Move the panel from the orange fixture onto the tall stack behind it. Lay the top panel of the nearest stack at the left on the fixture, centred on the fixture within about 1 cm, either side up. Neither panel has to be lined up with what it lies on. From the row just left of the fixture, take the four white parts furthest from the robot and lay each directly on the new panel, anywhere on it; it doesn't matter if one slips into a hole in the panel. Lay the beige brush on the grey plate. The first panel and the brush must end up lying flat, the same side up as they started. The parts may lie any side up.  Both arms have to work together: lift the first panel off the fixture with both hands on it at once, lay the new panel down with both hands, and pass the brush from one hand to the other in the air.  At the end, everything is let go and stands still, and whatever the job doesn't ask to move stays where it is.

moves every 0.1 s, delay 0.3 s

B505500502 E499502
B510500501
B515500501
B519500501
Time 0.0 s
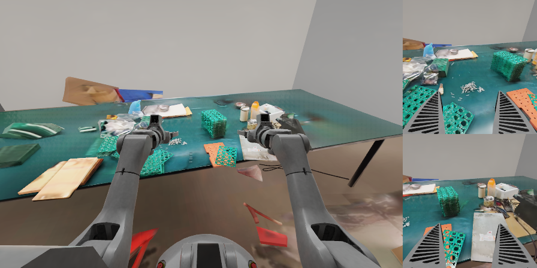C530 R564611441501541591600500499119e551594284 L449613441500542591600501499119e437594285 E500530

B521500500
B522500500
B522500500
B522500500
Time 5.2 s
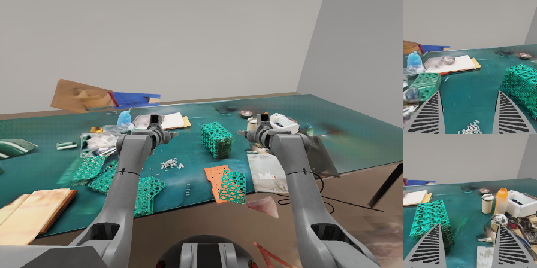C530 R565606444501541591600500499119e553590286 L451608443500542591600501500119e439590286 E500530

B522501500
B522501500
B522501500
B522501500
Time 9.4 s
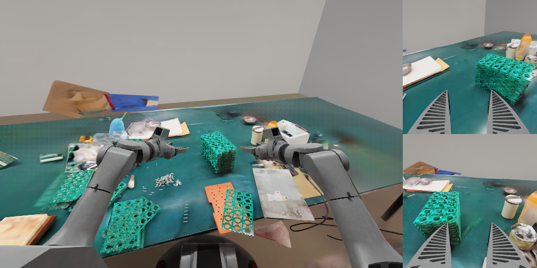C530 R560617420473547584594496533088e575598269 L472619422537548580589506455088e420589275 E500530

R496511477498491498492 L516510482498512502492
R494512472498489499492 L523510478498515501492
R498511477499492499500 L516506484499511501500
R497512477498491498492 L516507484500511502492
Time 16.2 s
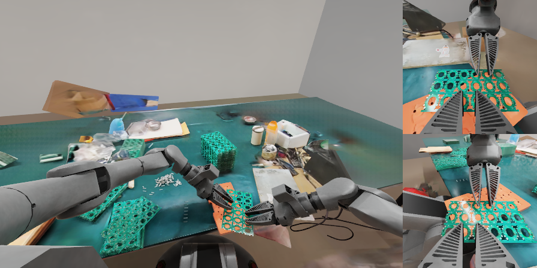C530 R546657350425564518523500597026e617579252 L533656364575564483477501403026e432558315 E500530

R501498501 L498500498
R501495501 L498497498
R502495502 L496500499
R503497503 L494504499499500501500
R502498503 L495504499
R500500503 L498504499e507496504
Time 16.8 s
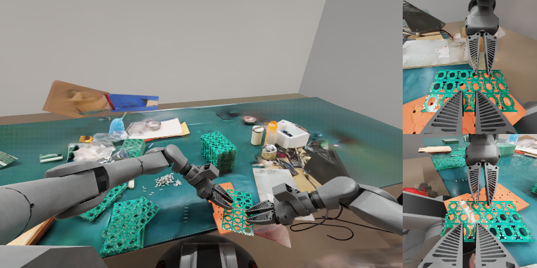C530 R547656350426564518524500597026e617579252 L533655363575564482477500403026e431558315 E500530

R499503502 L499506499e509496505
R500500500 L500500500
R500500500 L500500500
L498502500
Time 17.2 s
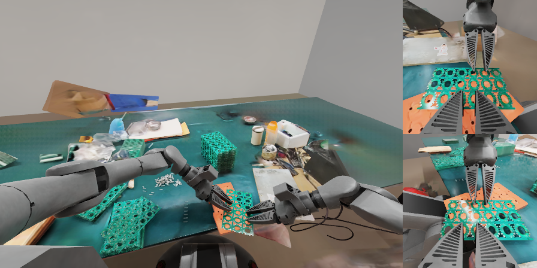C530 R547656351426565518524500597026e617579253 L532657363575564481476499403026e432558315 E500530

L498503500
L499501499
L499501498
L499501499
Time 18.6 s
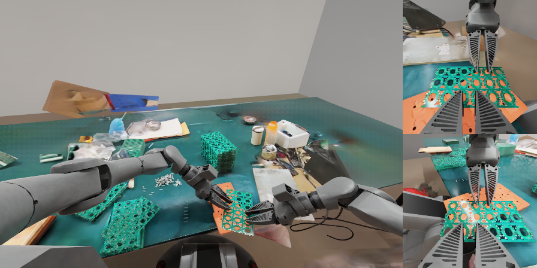C530 R546657351425564518524500597026e617579253 L532657364575564482477500403026e433557316 E500530

R500500500 L500500500
L500500500500500500500
R501499500 L499503498
L498503498
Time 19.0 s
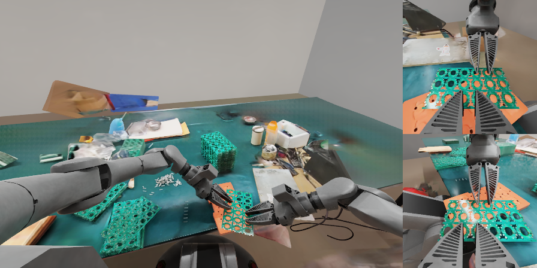C530 R546657351426564518524500597026e616580253 L532656365575563482477501403026e434557316 E500530

L499503498
L499503498
L499500497
L498498497
L497501496
L497505495499500502500
L498508495
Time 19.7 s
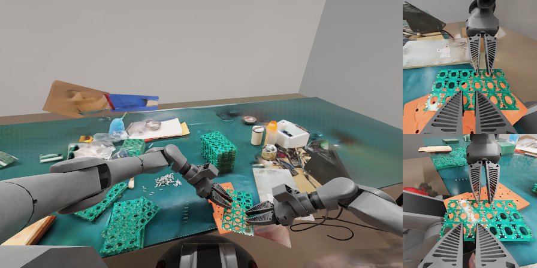C530 R547657351426564518524500597026e616579253 L532655364575563482476501403026e433557316 E500530

L498509497
L498508498
L498507497
L498507497
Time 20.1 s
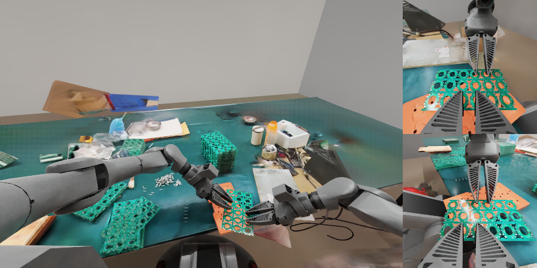C530 R547657351426564518524500597026e617579253 L532656364575564482476500403026e432556316 E500530

L498506497e504497503
L498506497e504496503
L500500500
hold
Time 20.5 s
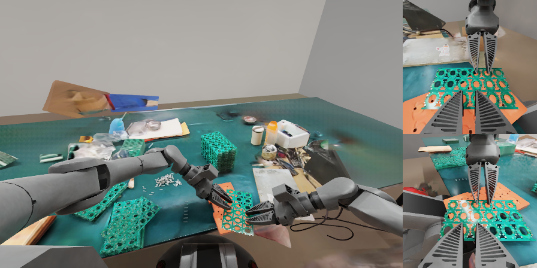C530 R547657351426564518524500597026e617579253 L532657363575564482477500403026e433557316 E500530

hold
L498502500
L498502500
hold
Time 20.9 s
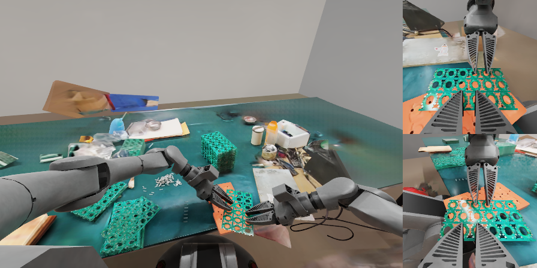C530 R547657351426564518524500597026e617579253 L533657363575564482476500403026e433556317 E500530

L499502500
L499500500
L499497499
L498497500
L497498502
L498501501
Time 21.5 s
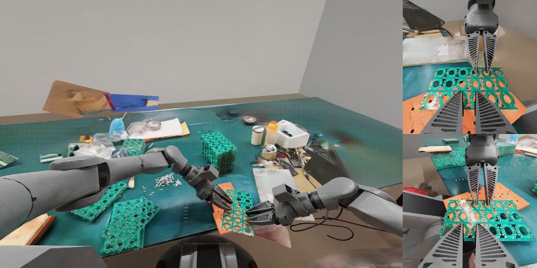C530 R547657351426564518524500597026e617579253 L532657363574564482476500403026e433555317 E500530

L499504500
L500504499
L500503498
L500503497
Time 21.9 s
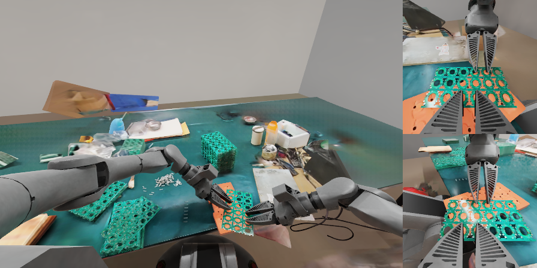C530 R547657351426564518524500597026e617579253 L531657364574565482477500403026e433555317 E500530

L500503497
L500504497
L499504497e505498502
L499504497e505497503
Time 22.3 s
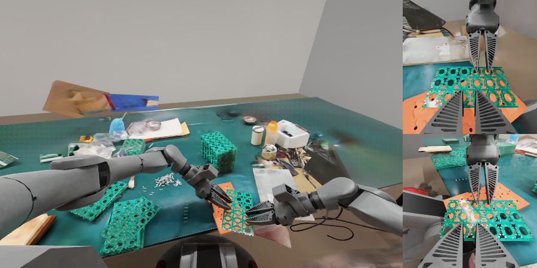C530 R547657351426564518524500597026e617579253 L531657364574564482477500403026e434555317 E500530

L500500500500500500500 B500500500
L500500500500500500500
L500497498
L500498497
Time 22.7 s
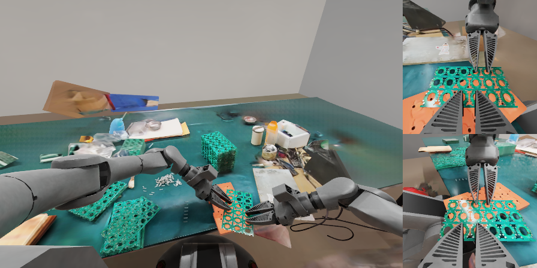C530 R547657351426564518524500597026e617579253 L532657364575564482477500403026e434555317 E500530

hold
hold
hold
L501500499
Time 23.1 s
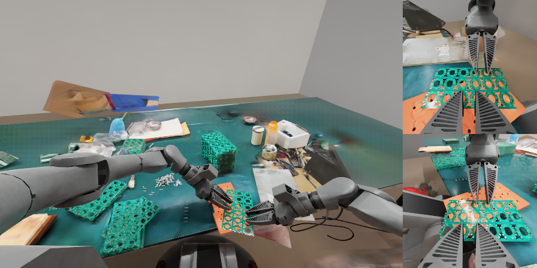C530 R547657351426564518524500597026e617579253 L532656364575564482477500403026e433554318 E500530

L501500498
hold
L500501500
L500502500
L500502500
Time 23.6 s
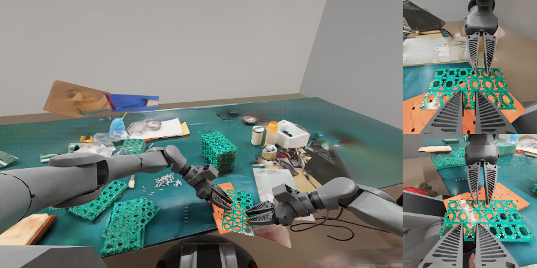C530 R547657351426564518524500597026e617579253 L532656363575564482477499403026e433554318 E500530

L500502499
L500502499
L500502498
L500502498
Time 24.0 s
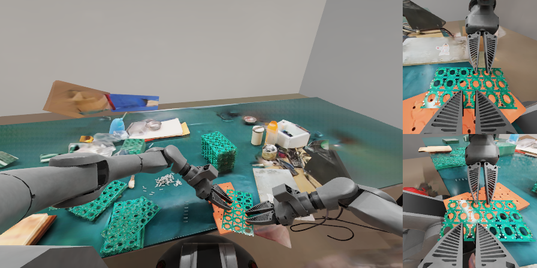C530 R547657351426564518524500597026e617579253 L532657364575564482477499403026e433554318 E500530

L500502498
L500502497
L500501497
L500501497
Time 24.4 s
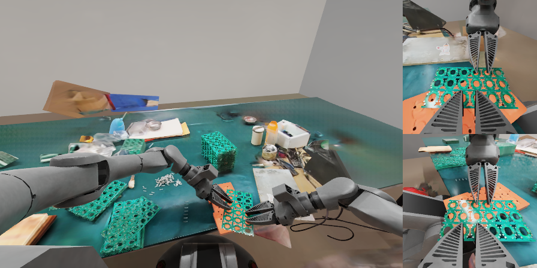C530 R547657351426564518524500597026e617579253 L532657364575564482477500403026e434554318 E500530

L500502497
L500502498
L500502498e503497502
L500501497
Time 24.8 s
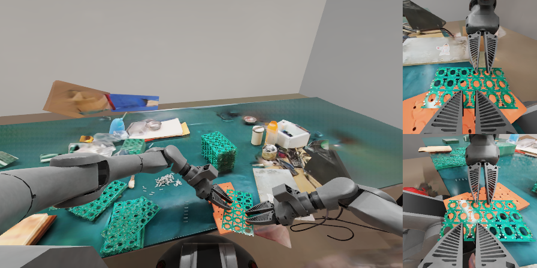C530 R547657351426564518524500597026e617579253 L532657364575564482477500403026e434554318 E500530

L500500500
hold
hold
hold
R500501500
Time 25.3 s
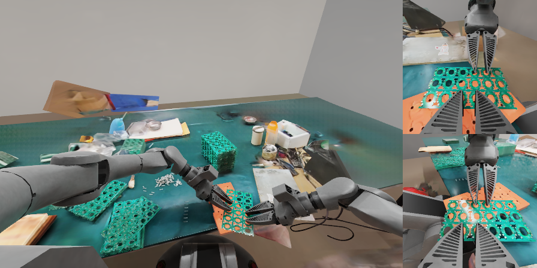C530 R547657351426564518524500597026e617579253 L532657363575564482477499403026e434553318 E500530

R500502500
R500502500500500500495 L500501500500500500495
R500501500500500500495 L500501500500500500495
R499501499500500500489 L500500500500500500489
R499501500500500500489 L500500499500500500489
R500501500500500500491 L500500499500500500491
R500501499500500500495 L500500499500500500495
R500501499500500500495 L500500499499500500495
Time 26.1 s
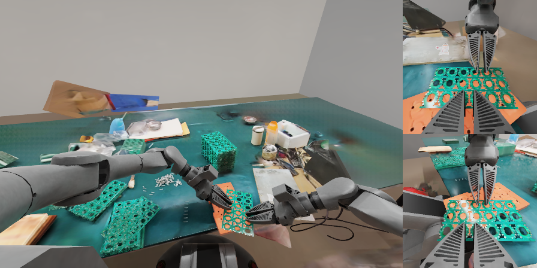C530 R547657351426564518524500597017e617579253 L532657363575564482477499403017e434553318 E500530

R500501499500500500495 L500501499499500500495
R500501499500500500505 L500501499500500500505
hold
hold
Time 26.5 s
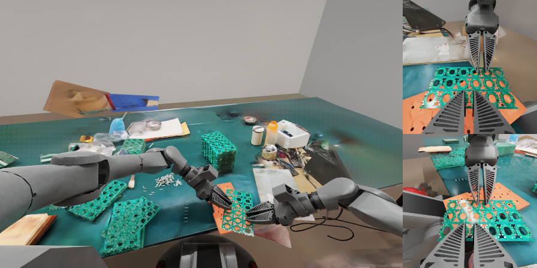C530 R547657351426564519524500597017e617579253 L532657363575564482477499403017e434553318 E500530

R500492500 L500491499
R500483500 L500482499
R500466501 L500465501
R499455501 L500454501
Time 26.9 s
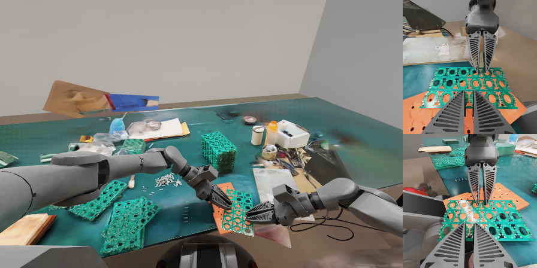C530 R547657351426564519524500597017e617579252 L532657363575564482477499403017e433553318 E500530

R499450500 L499449500
R499450499 L498448500
R499450499 L499448500
R498450499 L499448499
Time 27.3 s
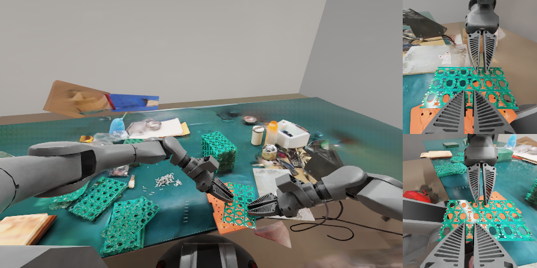C530 R547643351426564519524500597017e622573252 L532643363575564482477499403017e425546318 E500530

R498458498 L499456498
R498466498e502495503 L499464498
R499483498e498503502 L499480498
R498495499 L499493499
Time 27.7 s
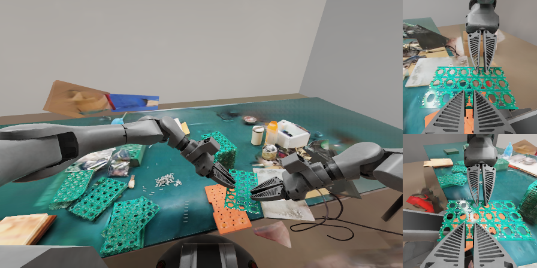C530 R547622351426564519524500597017e627564252 L532623364575564483478500403017e418536318 E500530

L500498499
L500498499
L500498499
L500498499
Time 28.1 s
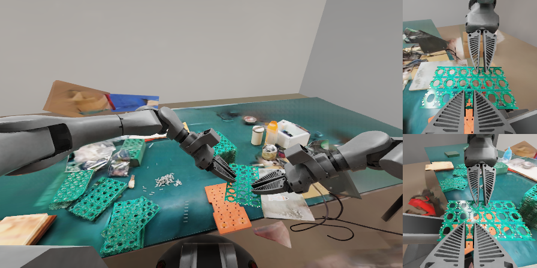C530 R547616351426564519524500597017e628563252 L532616363575564482477500403017e415532317 E500530

L501498499
L501498499
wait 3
L500499500500500500514
L500499500500500500510
L500500500500500500505
hold
hold
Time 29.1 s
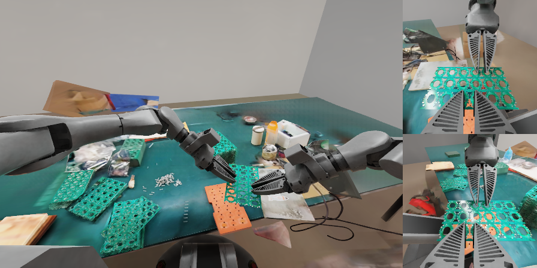C530 R546616351425564518524500597017e628563252 L532616363575564482477499403024e415532317 E500530

hold
L498494501
L495487501
L494483502
L494483503
R497501514500503500500 L484492500500496500500
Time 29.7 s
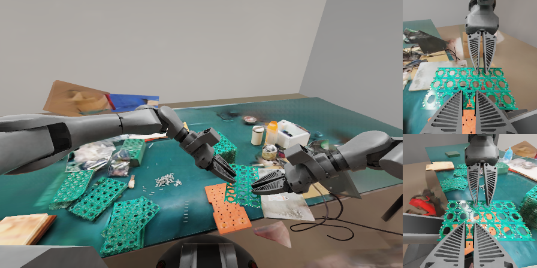C530 R546616351425564518524500597017e628563252 L532615363575564482477499403026e415531317 E500530

R492501528500506500500 L473500497500491501500
R488495546501509500500e486518529 L457507495499486501500
R485492558501511501500e480522537 L446510493499483501500
R483490564502513501500 L440513492499481502500
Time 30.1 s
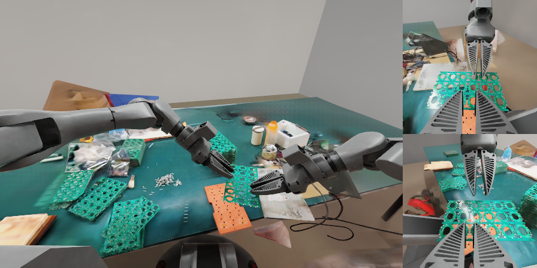C530 R545617353426565520526501596017e627565255 L527609363575564485481499402026e409528313 E500530

R483488565503513501500 L440513491499481502500
R482490563502512501500 L441515491499481502500
R482492562501512501500 L441516491499481502500
R482491562502512501500 L441517490499482502500
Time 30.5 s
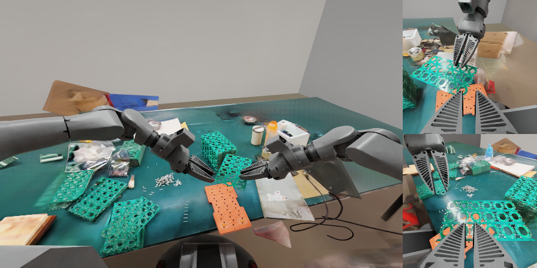C530 R540618374431565531541501591017e619572267 L508612361576564502504499400026e392526297 E500530

R481491560502512501500 L444519492497484502500
R487493536501507501500 L466512493500489500500
R487493535501507501500 L466513492502487500504e496523445
R486498548500510501500 L453533476499482500500e495529429
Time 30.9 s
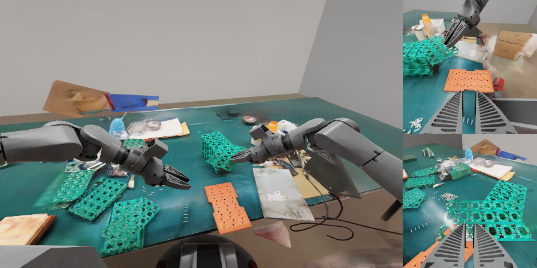C530 R533618398437564544557499582017e607577282 L486618358572566520529498404026e382522277 E500530

R480497556500512501500 L434547468497476501500e492548408
R479494558501512501500 L416552466496471501500e492558390
R481499546501509501500 L397557464496466502500e494562376
R485505535500507501500 L374563464495460503500e497559365
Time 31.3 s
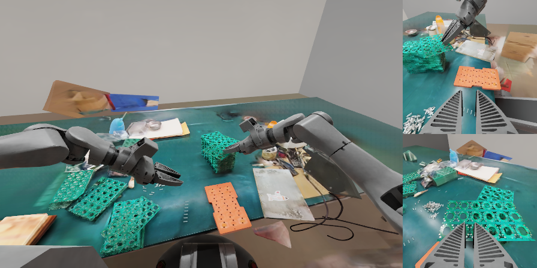C530 R529617416443564552567499574017e595578293 L480616361571565528536501407029e381525269 E500530

R491509518500503501500 L350569464494454504500e500551358
R494509506 L331575461492450505500e505538358
R498506501 L322580458491449506500e510526366
R498504499 L328582455491452507500e515515383
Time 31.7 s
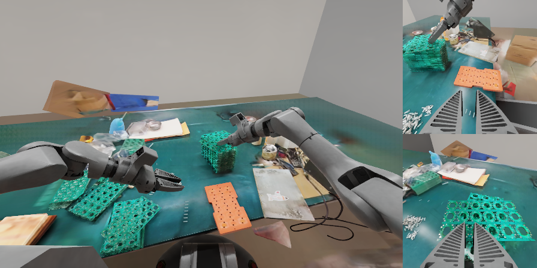C530 R523619432450563559576500565017e582576302 L479620360570562535543502410029e381537257 E500530

R499503498 L367577456491463505500e514508419
R499503498 L431562462492480502500e511507461
R499503499 L480525486498494501500
R499502499 L495506498
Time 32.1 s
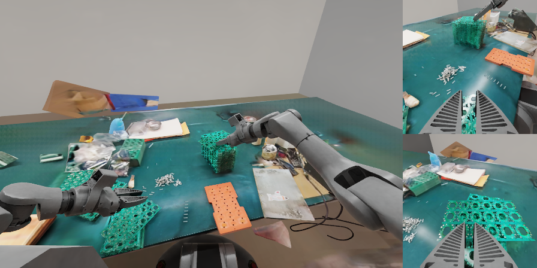C530 R522620434450563560576499565017e580576303 L437638354547565560578502437029e383549228 E500530

R499502499 L497501500
R499502499 L497502500
R499502499 L497502500
R499502499 L498501500
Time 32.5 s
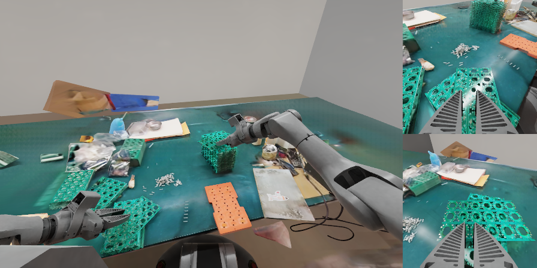C530 R523621433450563560576499564017e580576303 L426648348539568562584500446029e385550219 E500530

R499501499
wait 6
R500501499500500500514 L499503499
R500501499500500500510 L498506499499500499500
R500501500500500500505 L499505499
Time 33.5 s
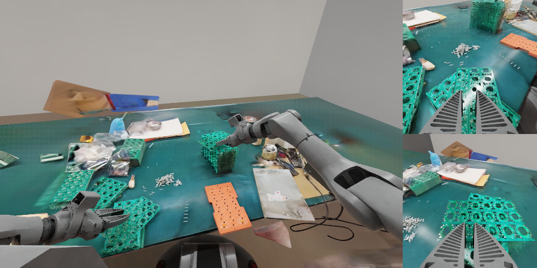C530 R522621433450563559576500565017e580576303 L425649348539568562585501447029e385550219 E500530

L500503502
L501504502
L500503502
L501503501
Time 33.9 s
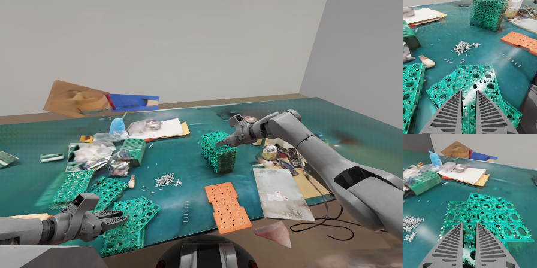C530 R522621433450563559576500565027e580576303 L424651347539569561585500447029e385551220 E500530

L501504501
L500503501
L500503502
L500504501
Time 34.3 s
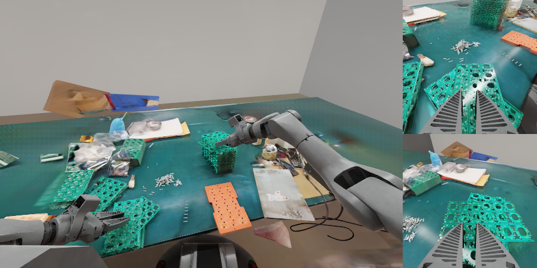C530 R522621433450563559576500565027e580576303 L425653347539569561585499447029e385551220 E500530

L500503502
hold
L500500502
hold
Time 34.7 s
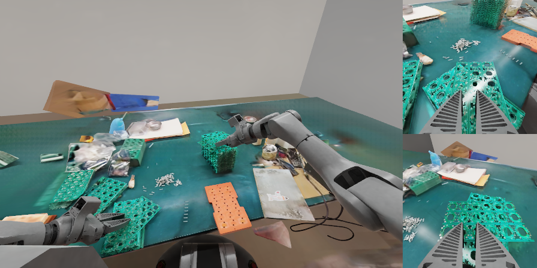C530 R522621433450563559576500565027e580576303 L425655347539569561585499447029e385552221 E500530

L500501501
hold
hold
L500500500
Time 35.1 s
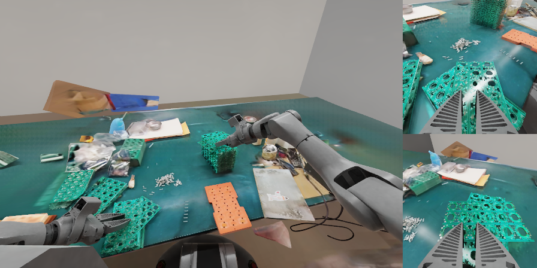C530 R522621433450563559576500565027e580576303 L425655347539569561585499447029e385552221 E500530

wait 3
R500496500
R500492500
R500493500
R501491501 L500501500500500500495
R501490500 L500501500500500500495
R501488500 L500501500500500500489
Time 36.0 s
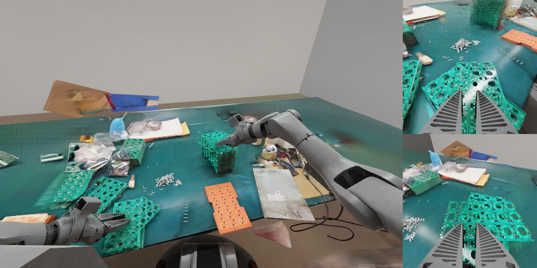C530 R522621433450563559576500565027e580576303 L425655347539568561584499447029e385553221 E500530

R501488499 L500500500500500500489
R500488499 L500500500500500500489
R499489499 L500500500500500500491
R499492500 L500500500500500500495
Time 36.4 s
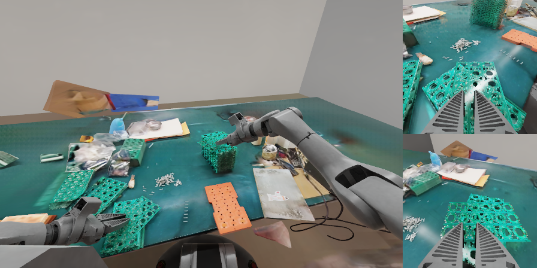C530 R523619433450563559576499565027e581576303 L425655347539568562584500446019e385553221 E500530

R499494500 L500501500500500500495
R499495500 L500500500500500500495
R499495500 L500500500500500500505
R499495500
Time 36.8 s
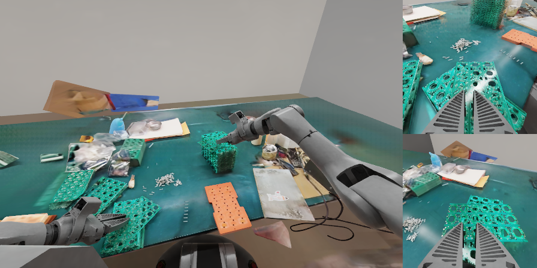C530 R523617432450563559576499565027e581575303 L425655347539568562584500446017e385553221 E500530

R499495500
R499497500
hold
hold
hold
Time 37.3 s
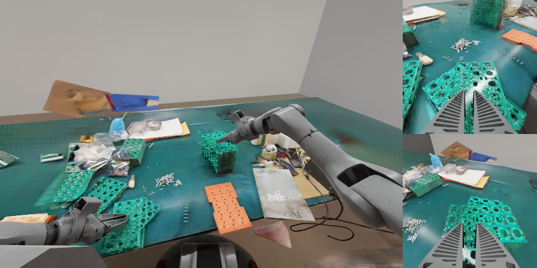C530 R523616432450563559576499565027e581575303 L425655347539568562584500446017e385552221 E500530

L500491500
L500481500
R503500489501501500500 L514474500499502499500
R506500477501502501500 L526473500499504499500
R510508458500503501500 L541483506500506499500
R512510447500503501500 L552494509500507500500
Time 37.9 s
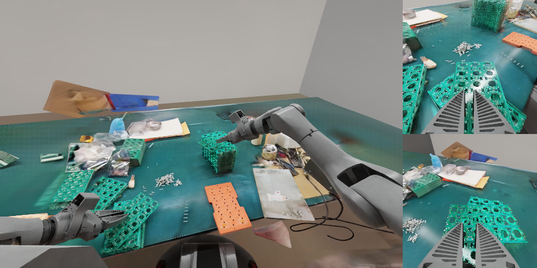C530 R523615432450562560576499565027e582576302 L424650349539568562585501447017e385551221 E500530

R512513441500503501500 L555495514500508500500
R512514441500503500500 L555493517501508500500
R511518440500503500500 L553492519502508500500e501516533
R511520441500504501500 L553490519502508500500e504519534
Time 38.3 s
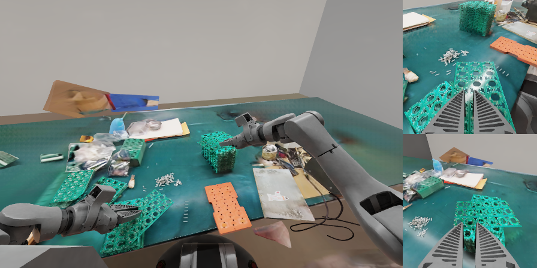C530 R527612418451559564579499561027e587585289 L441646350544569558580499440017e384551226 E500530

R510528442500504502500 L552489521502508500500
R508533444500503502500e512509429 L552489522502508500500
R507538448500502501500e512503429 L551489523503507500500
R510541452500503500500 L552488524503507500500
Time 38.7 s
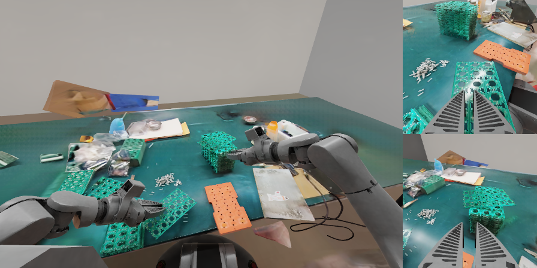C530 R533615397454556569583498556027e591593267 L464646354551569552573498431017e384557239 E500530

R510543454500503501500 L553488523503507500500
R510543455500503501500 L552487525503507500500
R508537462 L552489523502507500500
R507530469500502500500 L552490522502507499500
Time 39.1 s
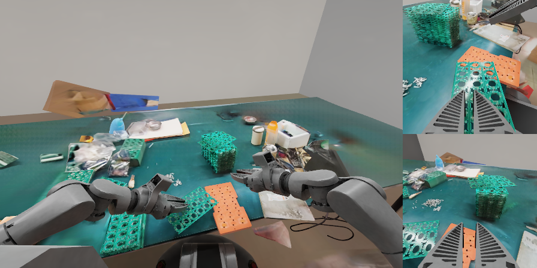C530 R537627378456554572585499553027e595595241 L486646359556569546564499423017e389565255 E500530

R506518483 L552490521502507499500
R504510492 L552492519501507499500
R503504498 L541498516501505499500
R503504499 L528504513501504500500
